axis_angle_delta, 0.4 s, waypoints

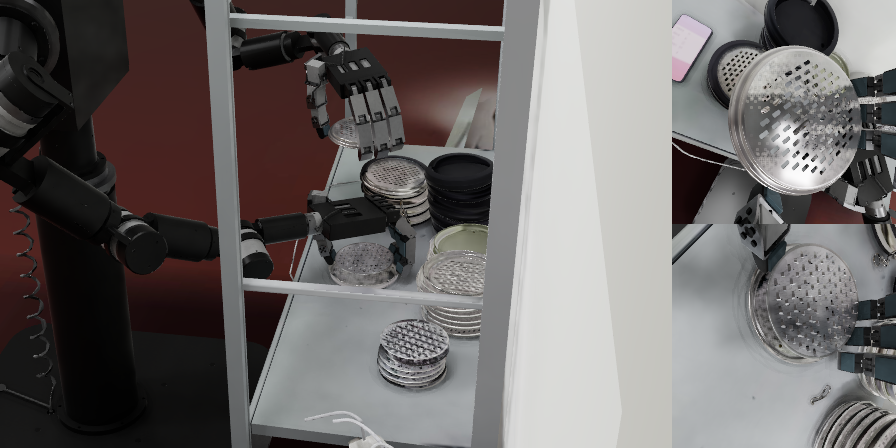R 472 108 34, -6 1 -100, -100 7 6, 87, tips -106 -44 143, -148 -157 130, -118 -173 133, -87 -186 130. L 428 253 232, -4 7 -100, 92 -40 -7, 94, tips -109 42 144, -149 160 132, -124 182 131, -97 199 123. Camera 724 -1756 1183, -13 86 -49, 99 15 0

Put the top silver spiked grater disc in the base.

right position: 0.0 0.0 -0.3; rotation: -0.58 0.57 0.58 0.3; gripper: 8.5; thumb: 0.0 0.1 0.0; index: 0.0 0.0 0.0; middle: 0.0 0.0 0.0; ring: 0.0 0.0 0.0
left position: -0.2 -0.2 0.2; rotation: -0.55 -0.20 -0.81 0.4; gripper: 9.3; thumb: 0.0 0.0 0.0; index: 0.0 0.0 0.0; middle: -0.1 0.1 0.0; ring: 0.0 0.0 0.0
